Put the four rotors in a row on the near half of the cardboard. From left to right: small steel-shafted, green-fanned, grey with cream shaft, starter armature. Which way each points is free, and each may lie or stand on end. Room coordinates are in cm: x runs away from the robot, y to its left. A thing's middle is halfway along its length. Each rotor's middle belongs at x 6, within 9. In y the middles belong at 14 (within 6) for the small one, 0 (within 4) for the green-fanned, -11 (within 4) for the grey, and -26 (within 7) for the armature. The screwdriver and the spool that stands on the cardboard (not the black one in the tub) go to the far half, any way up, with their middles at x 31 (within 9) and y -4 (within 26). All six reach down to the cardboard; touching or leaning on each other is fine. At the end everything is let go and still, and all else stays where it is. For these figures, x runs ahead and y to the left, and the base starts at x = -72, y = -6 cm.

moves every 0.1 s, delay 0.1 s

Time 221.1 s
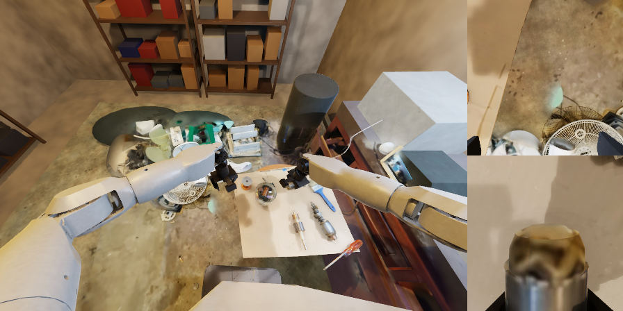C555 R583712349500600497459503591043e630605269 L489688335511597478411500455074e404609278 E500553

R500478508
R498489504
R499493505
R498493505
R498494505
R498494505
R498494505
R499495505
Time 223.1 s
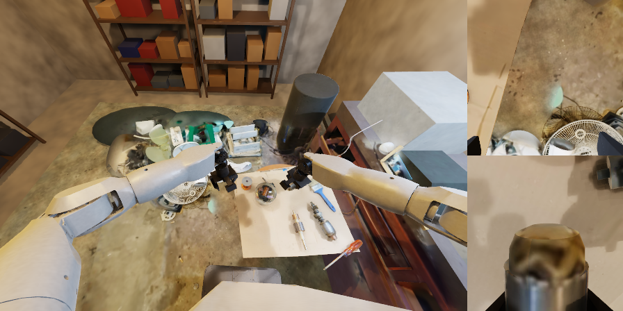C555 R578703342500600499449501586043e636600266 L489688335511597478411500455074e404609278 E500553

R486501469500487500490
R484501466500486501490
R483501465500486501490e508506485
R484501464500486500490e506509484
R484503461499487500490
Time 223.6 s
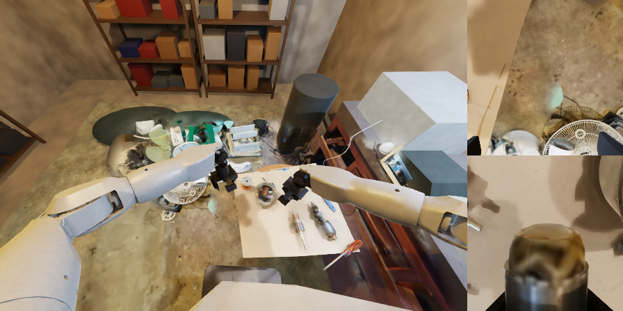C555 R570703328500600500431500572043e640600261 L489688335511597478411500455074e404609278 E500553

R484504459498486500490
R484503462499486500490
R484500466500487500490e503508487
R483503466500486501490e502512485
R482508462499486501490
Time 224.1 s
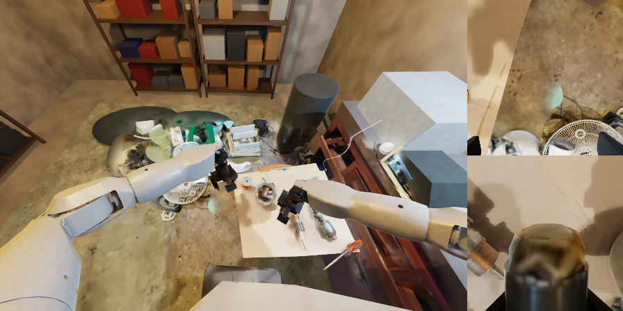C555 R562703312501600500416501554043e642602256 L489688335511597478411500455074e404609278 E500553

R484512458498487500490
R485518466499486500490
R485524474500486501490e492519488
R488522481500489501490e492521486
R489527483499495501490
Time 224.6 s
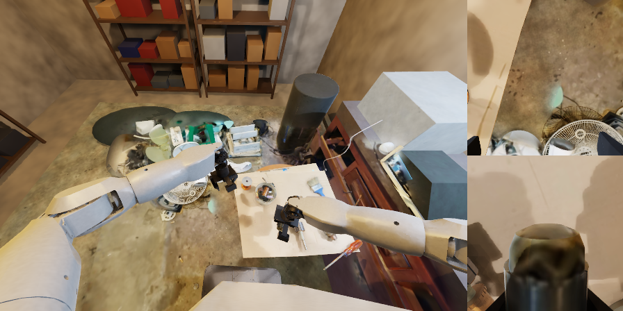C555 R557710299502600501406502534043e641607252 L489688335511597478411500455074e404609278 E500553

R494535482497498500490
R496532490
R497526496e490517491
R496517497e492514490
R495514494
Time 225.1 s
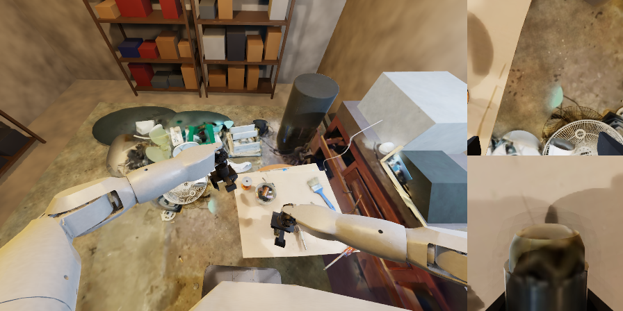C555 R555722296502600500405502532043e636614249 L489688335511597478411500455074e404609278 E500553

R496510490499499501514
R496505494499499501512
R496505494499499501512
R498505493
R499505492
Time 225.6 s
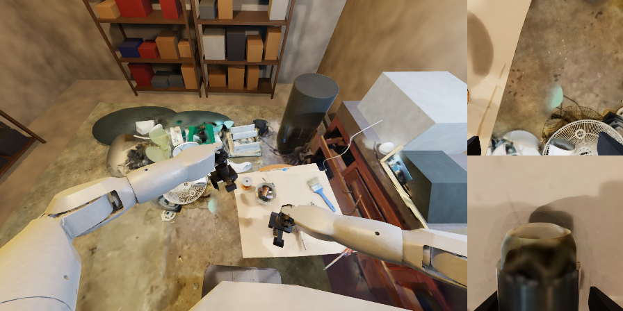C555 R554724296501600500405501531054e635616248 L489688335511597478411500455074e404609278 E500553

R499505492
R499504494
R500495495
R501487496
R504471498
R508460499500502500500
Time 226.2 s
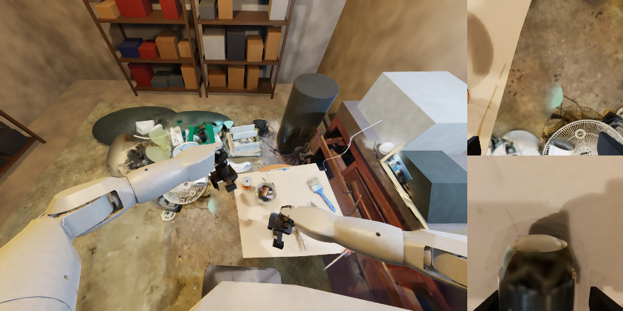C555 R553721294501600499405501530054e637615247 L489688335511597478411500455074e404609278 E500553

R528459500501508500500
R544465497501512500500
R551481491500512499500
R549493488500510498500e528479471
R542497487499509499500e522483473
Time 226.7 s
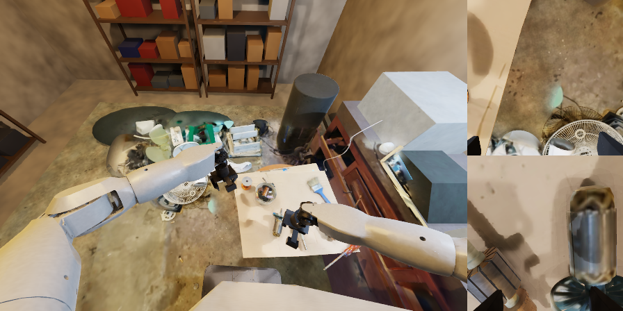C555 R568706292501600500410500543054e649604240 L489688335511597478411500455074e404609278 E500553

R524499488499505500500
R525499490499506500500
R530498492500508500500
R537496491500509500500
R532498492500506498500
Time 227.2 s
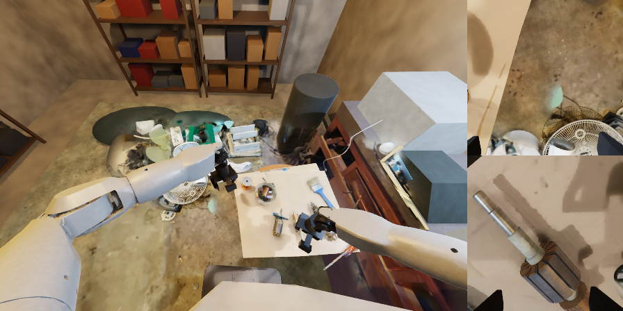C555 R581705287499600500416499554054e656597231 L489688335511597478411500455074e404609278 E500553

R530498493500506499500
R531498493500507500500
R537497490500508500500
R531498492500506498500
R530498493499506499500
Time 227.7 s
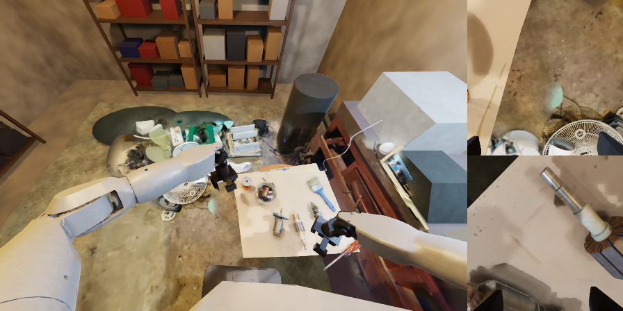C555 R596704283500600500422500563054e662588223 L489688335511597478411500455074e404609278 E500553

R531497493500508500500
R538497492500509499500
R532498492499506498500
R530498493500506499500
R531497493500508500500
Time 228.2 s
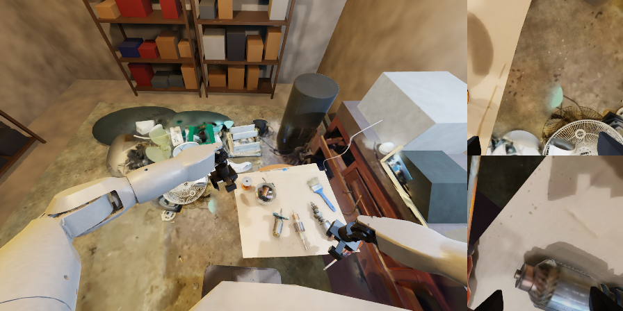C555 R610703279500600499430501571054e666579217 L489688335511597478411500455074e404609278 E500553

R538497491500509499500
R531498494500506498500
R531498494500506499500
R530497493500507500500
R530497492499507499500
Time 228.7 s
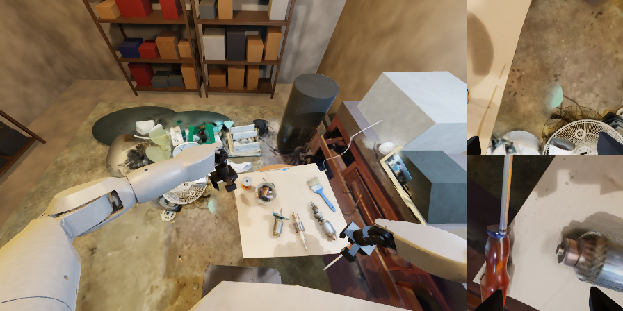C555 R623702276499600500439500579054e669572212 L489688335511597478411500455074e404609278 E500553

R530498493499506498500
R518499496500503500500
R513499496500502500500
R513499496500503500500
R513499497500503500500
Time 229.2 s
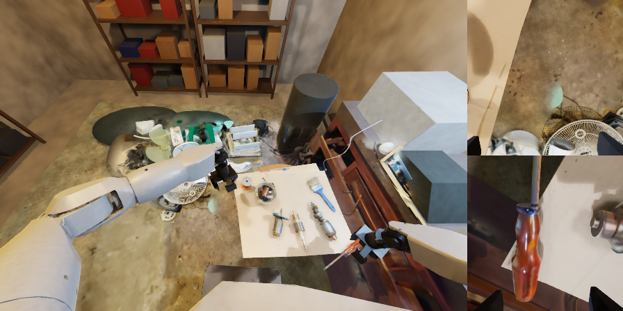C555 R632702273500600499445500583054e670568209 L489688335511597478411500455074e404609278 E500553

R513498496
R511499497500502499500
R509499497500503500500
R508500497
R510499496499502499500
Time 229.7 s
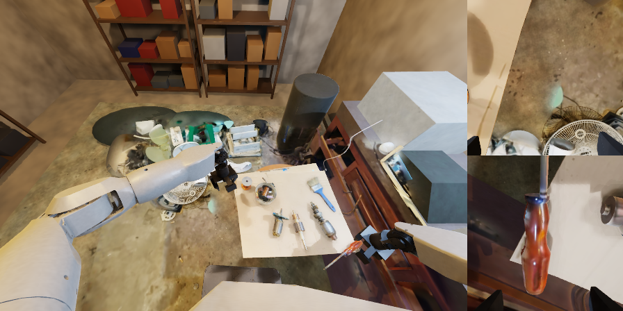C555 R636701273499600500448500585054e670566208 L489688335511597478411500455074e404609278 E500553

R508499497
R504500498
R502500498
R501500498
hold
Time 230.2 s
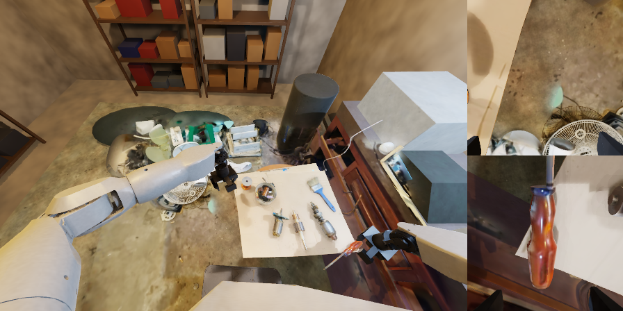C555 R638701272500600500449500586054e671565208 L489688335511597478411500455074e404609278 E500553

hold
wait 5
R501505500
R502510501
R504523501
R503533502500501501500
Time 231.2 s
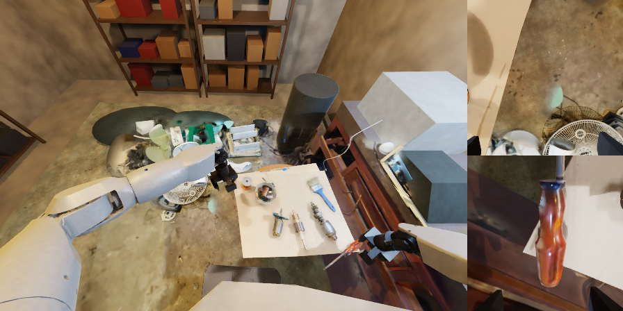C555 R641703271501600499450502587054e670566208 L489688335511597478411500455074e404609278 E500553

R499537501
R498536501
R497526502
R497517502
R497507502
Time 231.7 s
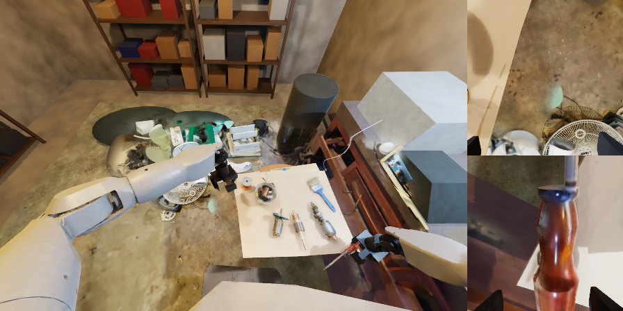C555 R642718272500600498451502587054e668577212 L489688335511597478411500455074e404609278 E500553

R498502501
hold
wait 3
R501504501
R501508501
R500514500
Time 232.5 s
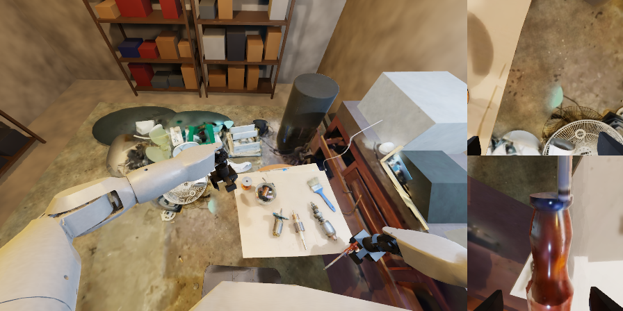C555 R642720272500600499451501587054e667578213 L489688335511597478411500455074e404609278 E500553

R496517500
R494514500500500501488
R496509500500500500488
R498504500500500500460
R499502500500500500460
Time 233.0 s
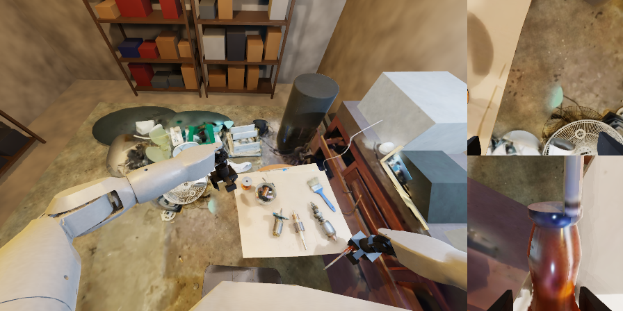C555 R641726272500600499451501587037e666582214 L489688335511597478411500455074e404609278 E500553

R500501500500500500468
R500501500500500500468
R501500500500500500468
R501496500
R501492500
R499482501
R499473501
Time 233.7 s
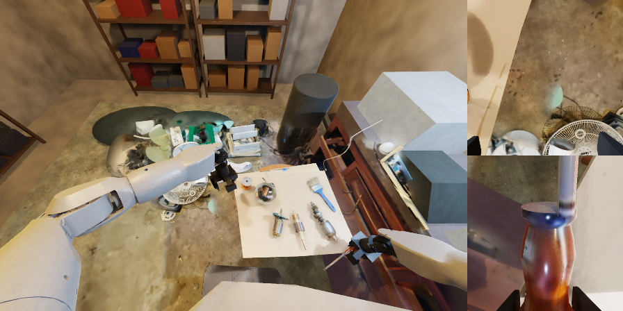C555 R641725271500600499450501587033e666581213 L489688335511597478411500455074e404609278 E500553

R501462502
R502454507
R502459507
R502469505
R501484502
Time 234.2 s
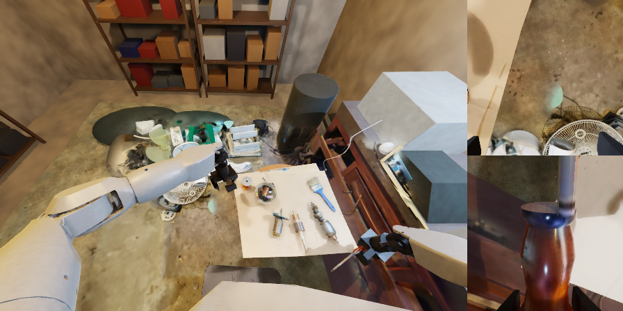C555 R642708271500600498450501587033e670570209 L489688335511597478411500455074e404609278 E500553

R499494502
R497498503
R497498503
R497498503
R497498503
R497499502
R498499502
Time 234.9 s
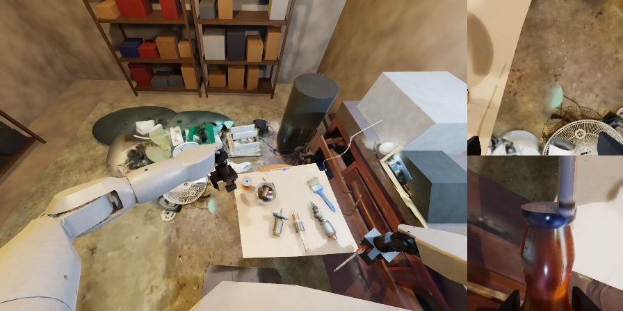C555 R642705271500600499451501587033e670567208 L489688335511597478411500455074e404609278 E500553

hold
hold
hold
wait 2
R496500506500502500490
R492500512500504500490
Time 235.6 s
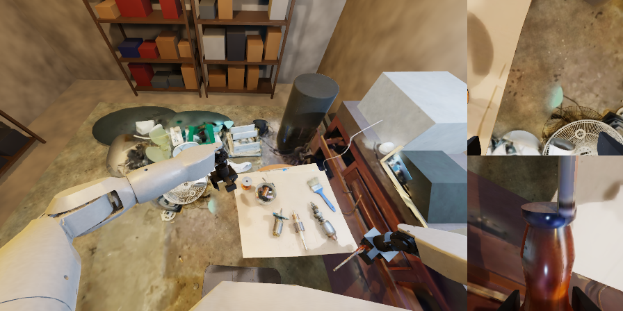C555 R642705271500600498451502587033e670567209 L489688335511597478411500455074e404609278 E500553

R485500524501508500490
R481500531501511500490
R482501529501509500490
R481501529501509500490
R481501529500511500490
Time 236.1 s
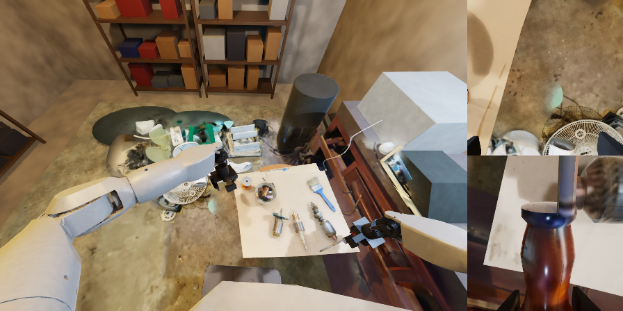C555 R634705283500600499465501594033e668574214 L489688335511597478411500455074e404609278 E500553

R480501533500511500490
R486500523501507501490
R486501522501507501490
R485501525500510500490
R483501530500511499490
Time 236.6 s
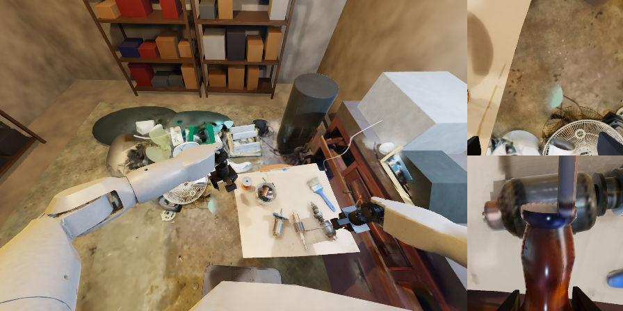C555 R627705295500600498481502598033e665582221 L489688335511597478411500455074e404609278 E500553

R483499525501506500490
R483500523501507501490
R483502525500510500490
R484502531500512499490
R485500524501507500490
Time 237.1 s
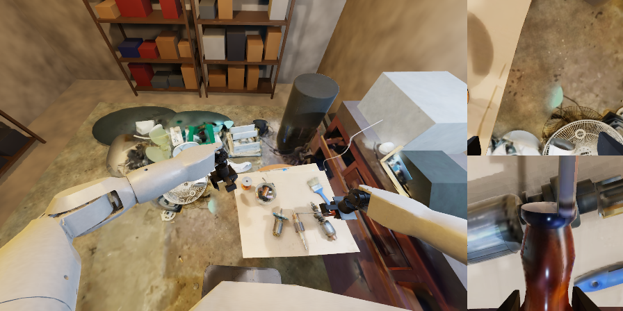C555 R620705308500600499498501600033e660590228 L489688335511597478411500455074e404609278 E500553

R482499523500506501490e487518511
R482501525499509500490e484521514
R482503530500512500490
R484505517500507500490
R482502520500507501490
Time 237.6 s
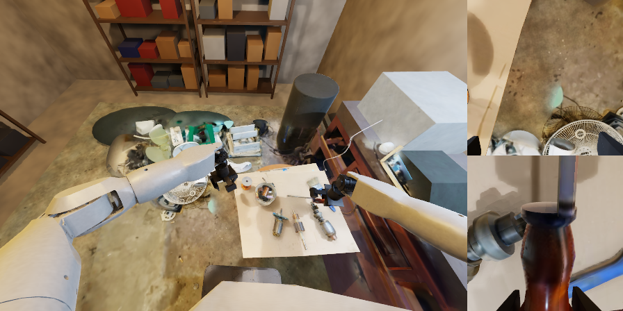C555 R612705322500600499514501599033e654599236 L489688335511597478411500455074e404609278 E500553

R482500527500510500490
R483499534501512499490
R485498524501507500490
R482503521500506501490
R483507524500510500490
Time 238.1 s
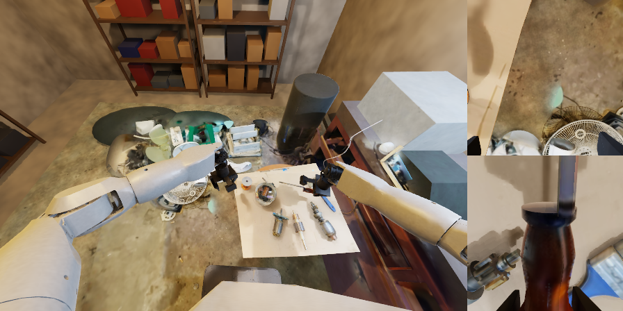C555 R603705334499600500528501596033e646605245 L489688335511597478411500455074e404609278 E500553

R483509531500512499490
R484504522501507501490
R484511518501506501490
R488523517500509500490
R495525515500509499490
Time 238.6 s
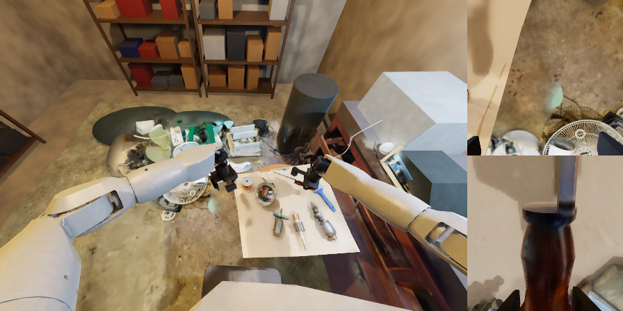C555 R597709345499600500543501590033e636612253 L489688335511597478411500455074e404609278 E500553

R491526508500504500490
R492531503
R498532500e478517501
R500528497e482515499
R500520496
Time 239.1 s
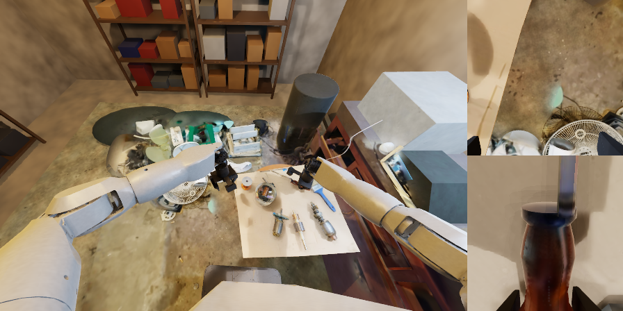C555 R596721350500600500549500587033e626619257 L489688335511597478411500455074e404609278 E500553

R500514497
R501507499
R502503501
R502502500
R502502500
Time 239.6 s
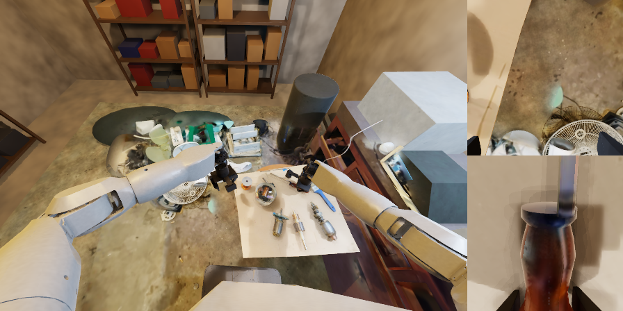C555 R595725349499600499549501587033e623621257 L489688335511597478411500455074e404609278 E500553

R502502500
R502502500
R501502500500501500517
R501502500500501500517
R501501500500500500515
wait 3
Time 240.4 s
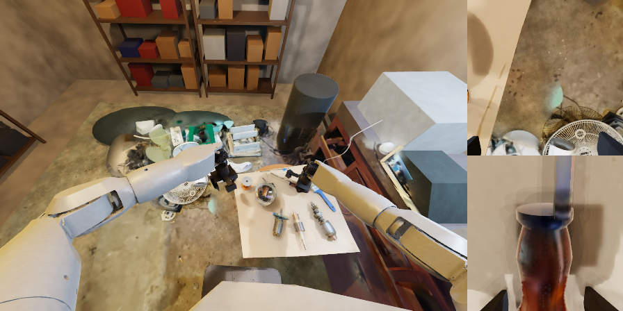C555 R595726349499600500549500587048e623621257 L489688335511597478411500455074e404609278 E500553

hold
R500494499
R500488500
R496474501499501501500
R498464502
R488460509497505506500
R478463512494509511500
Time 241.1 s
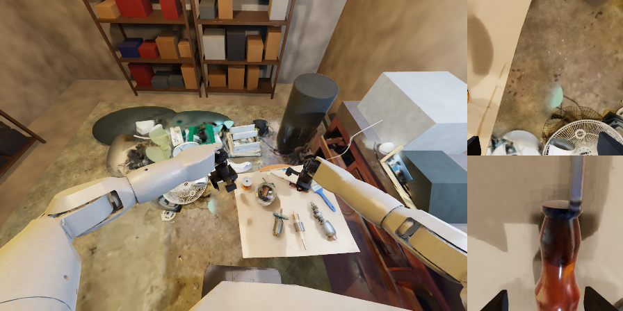C555 R592716348496600497550505586048e626619257 L489688335511597478411500455074e404609278 E500553

R472474513493510512494
R465484511493508512494
R472493507495505509500
R471496506495505509500
R469496508494507511500
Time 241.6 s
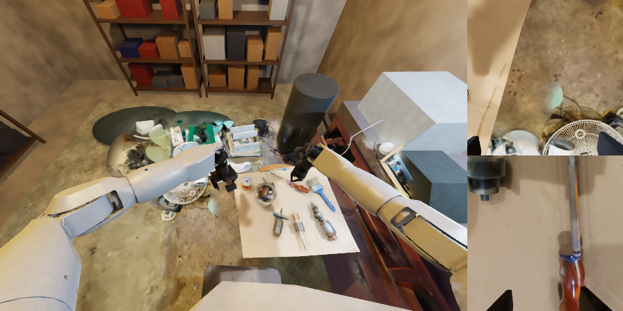C555 R580705354476597489559523578042e622618262 L489688335511597478411500455074e404609278 E500553

R477497508496506508500
R475496507497504507495
R476496506497504508495
R478496507497504508500
R482497505497503506500
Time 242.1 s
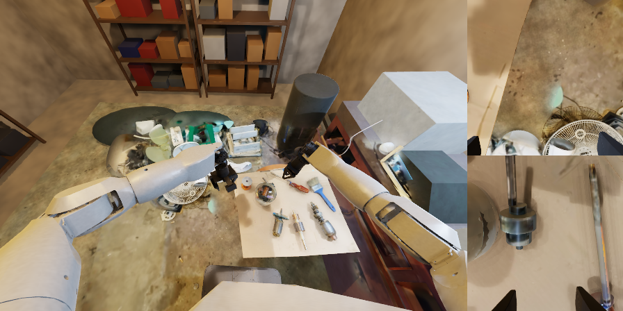C555 R568704358461591486561537570037e615620266 L489688335511597478411500455074e404609278 E500553

R485497505498503505500
R487497505499502504500
R490498503499502503500
R491499502499502503500
R491498502499502504500
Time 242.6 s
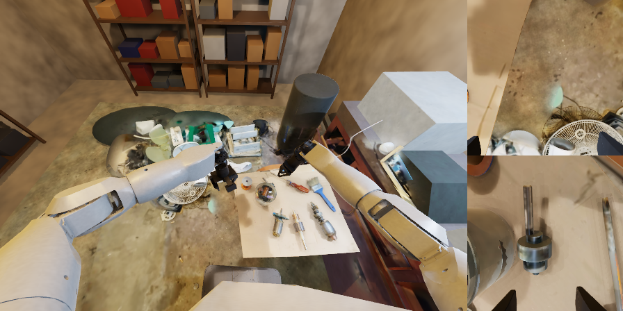C555 R563703360454588486561543567037e611621268 L489688335511597478411500455074e404609278 E500553

R491499502499501503500
R491499501499501503500
R494499501
R497499500
hold
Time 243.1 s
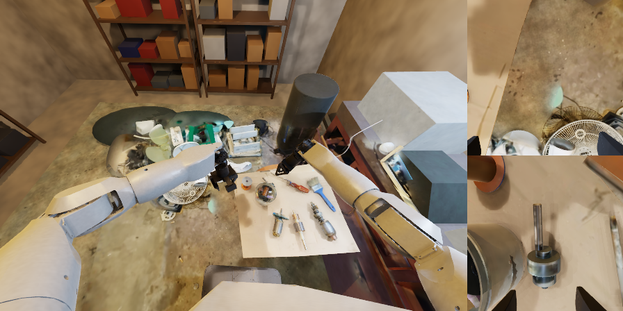C555 R559702361450586486560546565037e609622269 L489688335511597478411500455074e404609278 E500553

hold
R496507498
R492513495499499500500
R484523491
R479530488500497500500
R481527488
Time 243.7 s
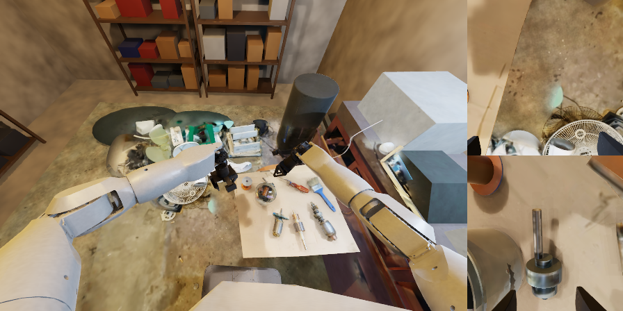C555 R556707360450585485560546566037e606623269 L489688335511597478411500455074e404609278 E500553

R486521491
R490516496
R495510498
R498504499
hold
